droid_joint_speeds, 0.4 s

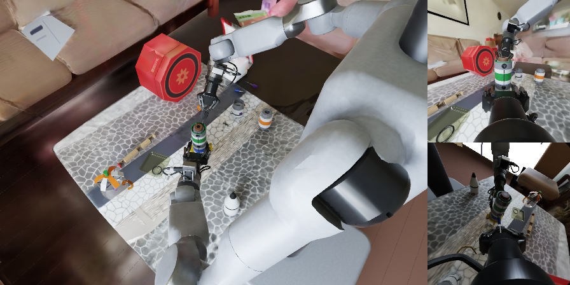R joints 0 59 -63 50 15 34 -54, 504 -83 123, -15 62 -77, 82 52 26, 3. L joints 38 -56 42 -68 -38 -26 15, 460 -17 105, 50 -83 -26, -86 -51 0, 56. Camera 28 449 992, 36 -46 -82, -79 -62 0

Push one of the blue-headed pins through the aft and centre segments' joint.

[0.00, -0.03, 0.00, 0.07, -0.01, -0.04, 0.02, 0.98, 0.00, 0.00, 0.00, 0.00, 0.00, 0.00, 0.00, 0.83]
